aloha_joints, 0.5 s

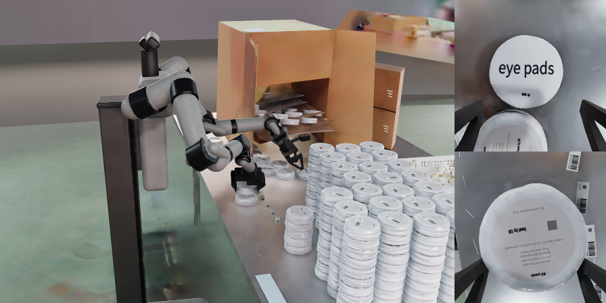R joints -24 49 -59 -127 1 50 -40, 331 -21 80, 2 45 -89, 100 -9 -2, 82. L joints -18 5 3 -78 8 60 -2, 614 234 69, 56 0 -83, 0 -100 0, 89. Camera -7 -1744 876, 14 93 -34, 99 -15 0
[-0.308, 0.083, 0.051, -1.356, 0.132, 1.039, -0.034, 0.99, -0.426, 0.850, -1.023, -2.213, 0.015, 0.878, -0.691, 0.91]

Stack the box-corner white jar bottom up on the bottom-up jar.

[-0.336, 0.076, 0.067, -1.220, 0.088, 0.933, -0.087, 1.00, -0.444, 0.728, -1.064, -2.133, -0.034, 0.933, -0.692, 0.46]
